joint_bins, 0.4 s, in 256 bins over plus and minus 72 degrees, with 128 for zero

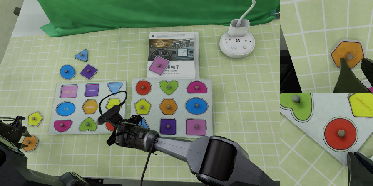R joints 70 129 -95 -21 42 40, 226 169 19, 33 25 -91, 67 -74 3, 4. L joints 57 95 -54 -3 50 -27, 163 537 36, 1 0 -100, 100 -8 1, 30. Camera 1 -5 837, 41 13 -90, 6 -99 -12

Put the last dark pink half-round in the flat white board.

128 128 128 128 128 129 11 128 128 128 128 128 128 82
